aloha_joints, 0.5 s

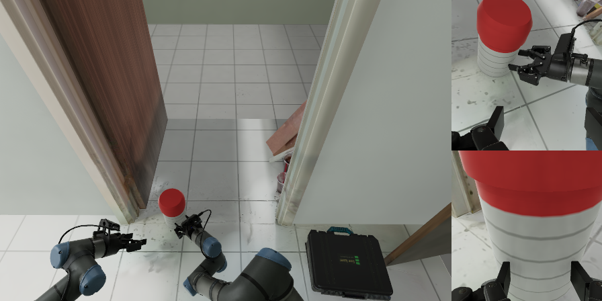R joints -40 -141 -92 25 84 2, 663 243 83, 64 61 -47, 69 -72 0, 61. L joints -40 -70 -118 -87 44 69, 458 358 319, 52 -51 -69, -40 -85 33, 79. Camera 11 -19 1373, 67 3 -74, 5 -100 0
[-0.692, -1.229, -2.059, -1.512, 0.767, 1.213, 0.90, -0.690, -2.468, -1.601, 0.438, 1.469, 0.038, 0.70]

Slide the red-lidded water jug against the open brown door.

[-0.692, -1.229, -2.059, -1.512, 0.767, 1.213, 0.91, -0.712, -2.610, -1.279, 0.255, 1.451, 0.052, 0.69]
